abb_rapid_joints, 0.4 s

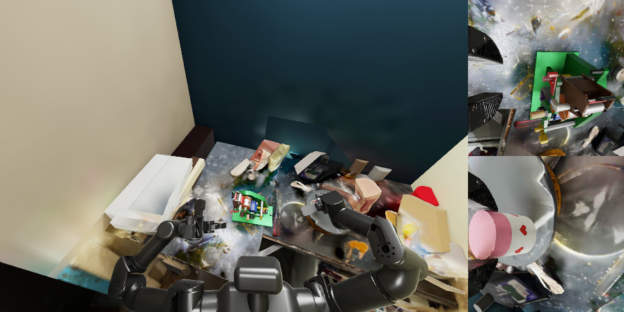R joints 4 -146 7 -124 -34 21 28, 481 -441 226, 49 -29 -82, 87 29 41, 61. L joints -32 68 -13 -132 162 46 68, 364 144 217, 39 -52 -76, -22 -86 47, 37. Camera -75 76 1192, 70 -1 -71, -2 -100 0
T_ROB_R: MoveAbsJ [3.6,-145.6,7.3,-124.2,-33.6,21.4,28.4], vmax, fine, tool0;
T_ROB_R: g_MoveTo 60.8;
T_ROB_L: MoveAbsJ [-31.6,68.2,-12.6,-132.2,161.6,46.1,67.5], vmax, fine, tool0;
T_ROB_L: g_MoveTo 37.2;

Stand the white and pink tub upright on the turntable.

T_ROB_R: MoveAbsJ [5.2,-149.1,10.0,-120.0,-24.6,10.8,33.2], vmax, fine, tool0;
T_ROB_R: g_MoveTo 20.1;
T_ROB_L: g_MoveTo 37.3;
